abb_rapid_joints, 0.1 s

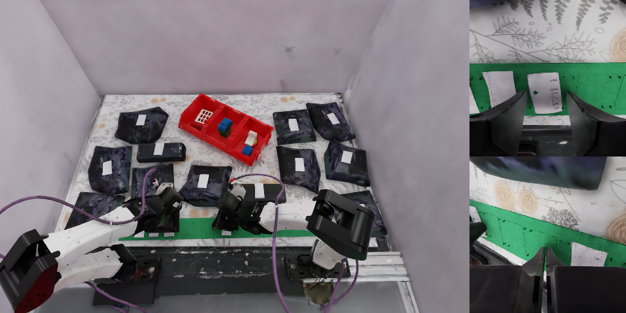R joints 63 92 36 5 3 68, 144 28 18, 33 54 -77, 0 -82 -57, 0. L joints -45 65 29 -38 -13 -44, 139 188 18, 34 -1 -94, 1 -100 1, 48. Camera -126 -34 912, 52 -1 -85, -2 -100 0
T_ROB_R: MoveAbsJ [62.7,91.8,36.2,4.7,2.5,68.1], vmax, fine, tool0;
T_ROB_R: g_MoveTo 0.0;
T_ROB_L: MoveAbsJ [-45.0,65.4,28.6,-38.4,-13.2,-43.5], vmax, fine, tool0;
T_ROB_L: g_MoveTo 48.0;

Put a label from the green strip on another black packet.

T_ROB_R: MoveAbsJ [62.7,92.5,36.3,3.7,2.7,67.6], vmax, fine, tool0;
T_ROB_L: MoveAbsJ [-44.9,66.7,28.7,-38.1,-12.9,-43.5], vmax, fine, tool0;
T_ROB_L: g_MoveTo 47.7;
